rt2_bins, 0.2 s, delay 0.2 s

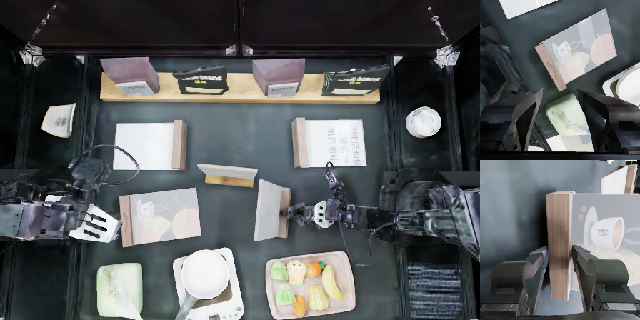R -14 -125 28, 8 84 -54, 6 54 84, 24. L -30 281 184, -1 -11 -99, -31 -94 11, 44. Camera 3 -1 865, 14 0 -99, 1 -100 0

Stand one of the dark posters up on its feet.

0 127 122 127 127 128 128 93 126 129 106 139 127 149 68
